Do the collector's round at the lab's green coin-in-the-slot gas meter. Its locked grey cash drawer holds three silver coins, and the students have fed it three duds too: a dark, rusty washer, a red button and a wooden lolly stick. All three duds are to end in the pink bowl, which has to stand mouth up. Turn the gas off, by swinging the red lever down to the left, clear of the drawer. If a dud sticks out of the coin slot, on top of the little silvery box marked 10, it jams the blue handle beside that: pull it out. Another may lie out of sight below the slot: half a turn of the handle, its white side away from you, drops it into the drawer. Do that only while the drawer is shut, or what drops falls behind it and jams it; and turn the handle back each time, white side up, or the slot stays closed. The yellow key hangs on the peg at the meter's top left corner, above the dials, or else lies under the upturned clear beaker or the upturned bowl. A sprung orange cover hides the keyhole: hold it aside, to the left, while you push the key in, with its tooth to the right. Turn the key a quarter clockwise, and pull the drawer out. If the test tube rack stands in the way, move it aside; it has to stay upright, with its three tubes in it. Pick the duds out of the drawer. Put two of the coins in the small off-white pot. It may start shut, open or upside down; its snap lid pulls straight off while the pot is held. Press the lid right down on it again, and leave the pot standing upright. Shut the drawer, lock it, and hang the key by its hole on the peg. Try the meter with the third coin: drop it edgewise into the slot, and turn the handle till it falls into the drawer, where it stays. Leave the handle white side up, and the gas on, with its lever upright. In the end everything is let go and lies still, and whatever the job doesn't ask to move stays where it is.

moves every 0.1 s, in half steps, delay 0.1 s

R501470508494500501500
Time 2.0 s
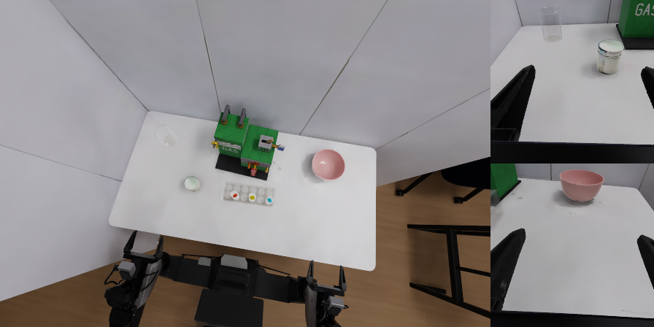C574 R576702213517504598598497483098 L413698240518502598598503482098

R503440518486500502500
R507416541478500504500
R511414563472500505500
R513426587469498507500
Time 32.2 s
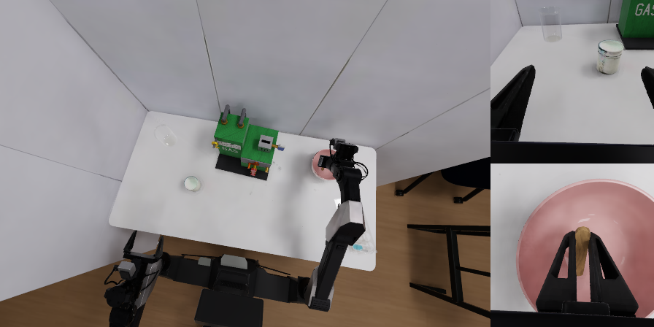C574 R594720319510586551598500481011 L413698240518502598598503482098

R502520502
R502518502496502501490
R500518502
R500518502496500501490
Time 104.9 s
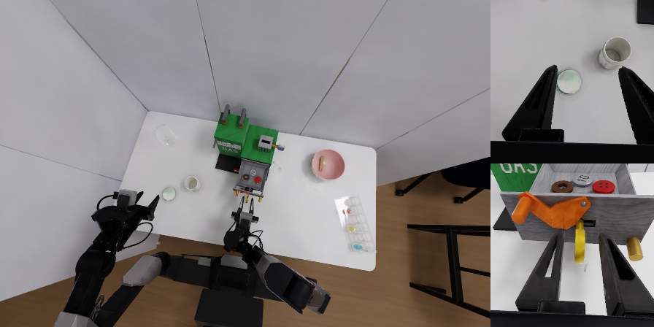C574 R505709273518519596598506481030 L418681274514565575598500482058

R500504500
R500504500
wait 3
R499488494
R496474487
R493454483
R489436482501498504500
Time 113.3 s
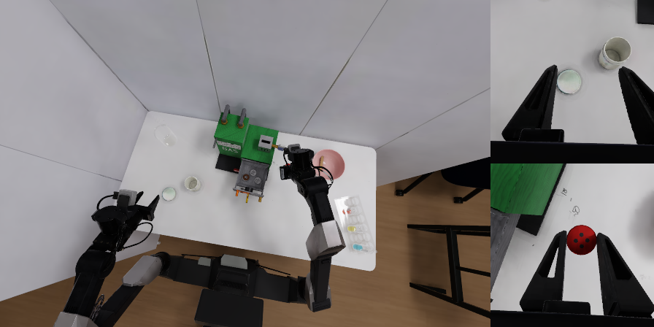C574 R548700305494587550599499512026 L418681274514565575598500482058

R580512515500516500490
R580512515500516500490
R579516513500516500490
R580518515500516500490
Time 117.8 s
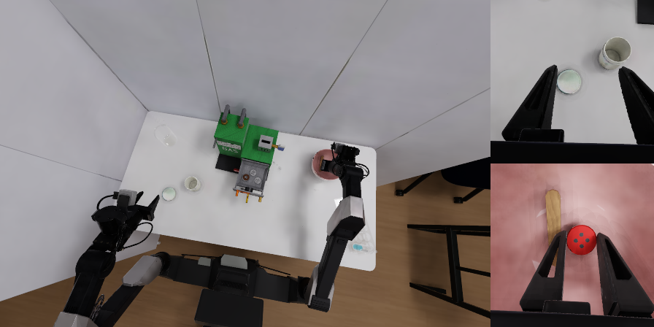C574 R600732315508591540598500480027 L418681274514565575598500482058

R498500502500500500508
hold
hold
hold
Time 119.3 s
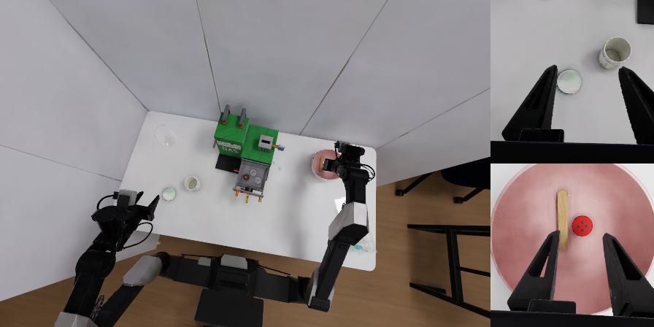C574 R597718314510588545598499480037 L418681274514565575598500482058

R417464500504490499500
R445482501502492500500
R445480497502492500500
R438480494502494498500
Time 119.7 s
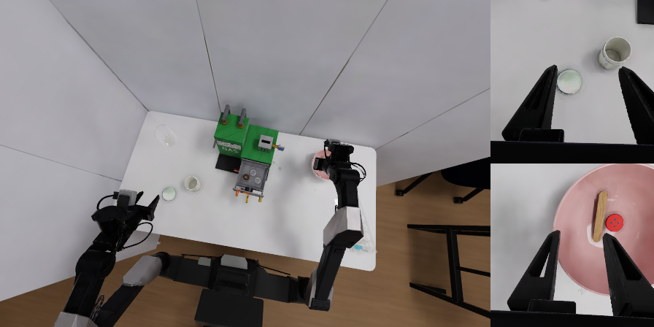C574 R585712314508587548599499485037 L418681274514565575598500482058

R422476493502492498500
R440480496502492500500
R444482493502492500500
R441480490502494500500
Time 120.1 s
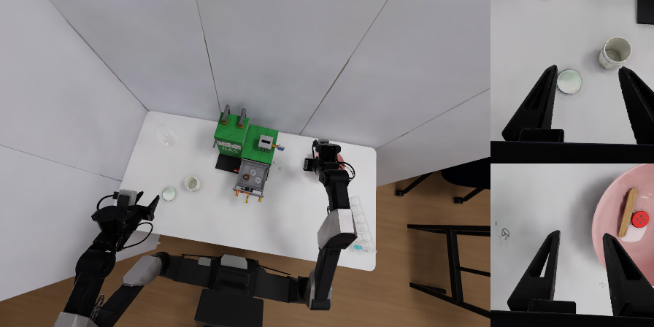C574 R574709313507587549599498488037 L418681274514565575598500482058

R424474485504492499500
R443480489502492500500
R445478487504492499500
R440478484504494499500
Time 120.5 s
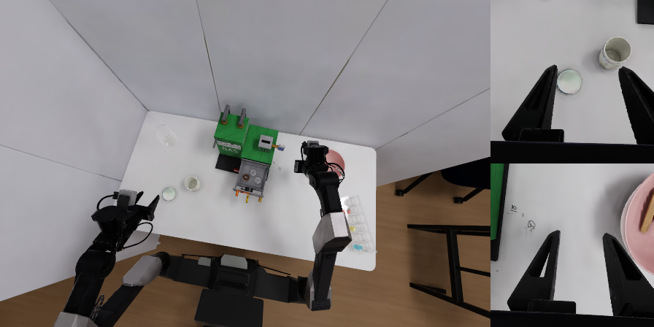C574 R563706311506587550600498492037 L418681274514565575598500482058

R423476477502492500500
R443478486504492499500
R447480485504492499500
R443478477504494499500
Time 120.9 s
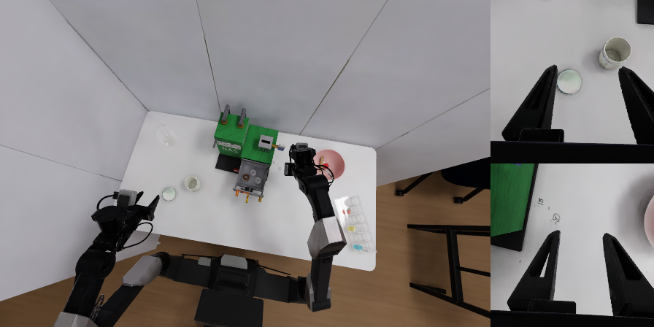C574 R553703307504586551600498495037 L418681274514565575598500482058

R428474472504490501500
R446480481502492502500
R448480481504494499500
R441482478504494499500
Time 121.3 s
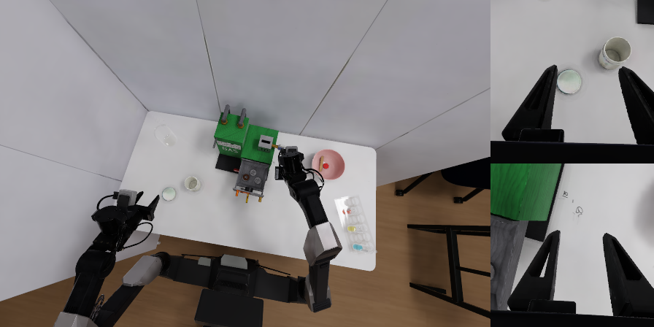C574 R543700304502585552600498499037 L418681274514565575598500482058

R424484471504488501500
R448486479504492501500
R448490483504492501500
R436492485504492501500
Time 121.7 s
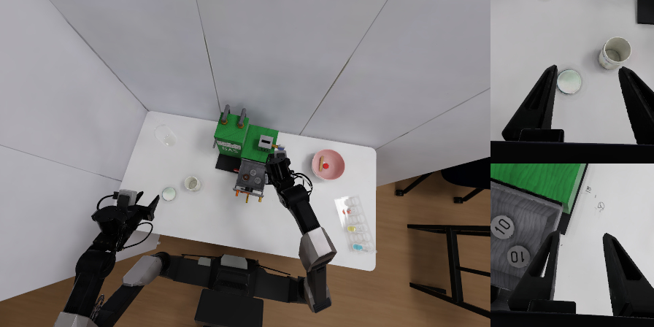C574 R532698300500584554600498503037 L418681274514565575598500482058

R420496481504490501500
R443498487502492500500
R445506487502492500505
R442508492502494500505
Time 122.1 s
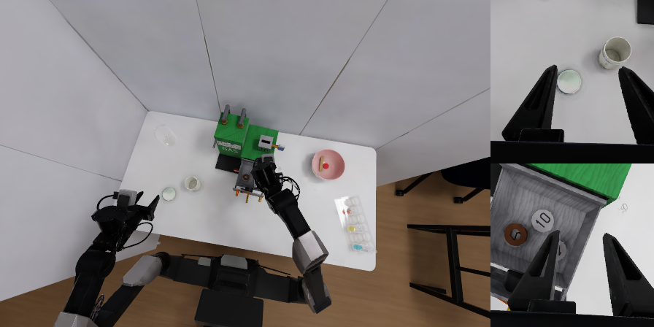C574 R521697297497583556600499507038 L418681274514565575598500482058

R435508489502492500500
R441512490502492500500
R466512492
R472506493
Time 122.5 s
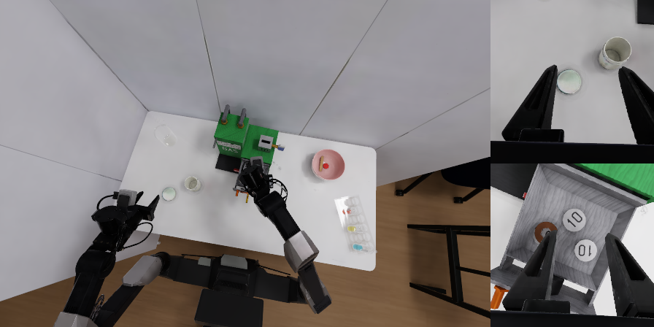C574 R512698295495582557599499511041 L418681274514565575598500482058

R475502494502498502500
R473504495
R478506492
R481502495502498500500
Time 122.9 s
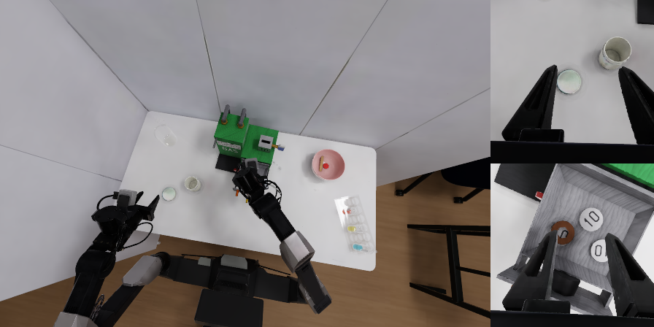C574 R507699294494581558599499512041 L418681274514565575598500482058

R483502495
R483502495500496500500
R483502495
R487502496
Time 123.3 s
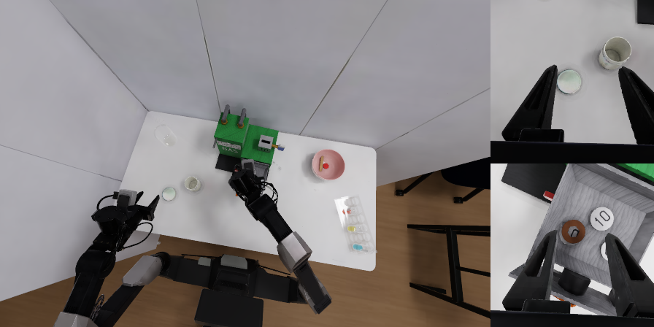C574 R505699294493581558599499513041 L418681274514565575598500482058

R491504497
R496504499
hold
hold
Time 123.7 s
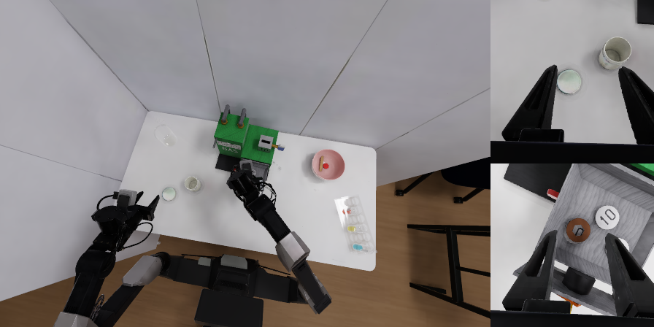C574 R503699293493581558599499514041 L418681274514565575598500482058

hold
R497512505
R497524509
R499526508
R501518506
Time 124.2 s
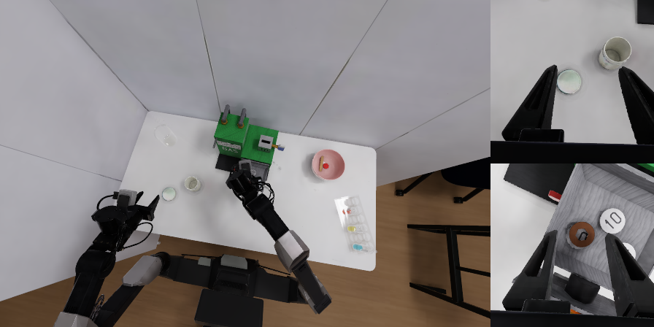C574 R502703294493581558599499514041 L418681274514565575598500482058

R501510504502500500496
R503512504
R503512504
R505504503
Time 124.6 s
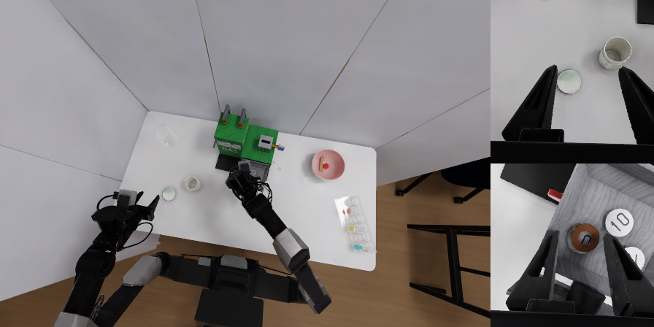C574 R502706295492581558599499514038 L418681274514565575598500482058

R505506503
R504510501
R504510501
R504504501
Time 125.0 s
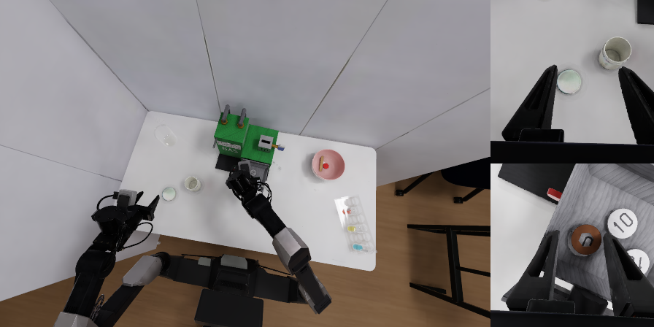C574 R502708295492581558599499514038 L418681274514565575598500482058

R504498501
R504496501
R504496501
R502498502
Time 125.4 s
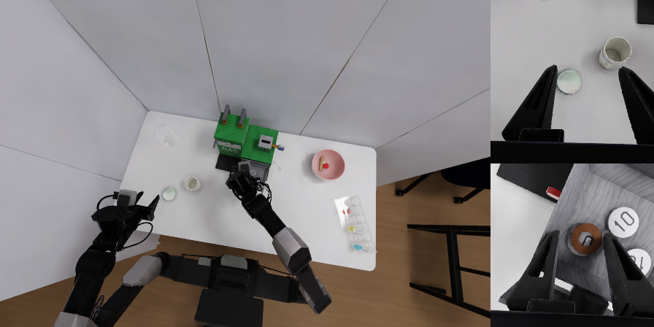C574 R502708295493581558599499514038 L418681274514565575598500482058

R503498504
R502498502
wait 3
R500500500500500500477
R500500500500500500477
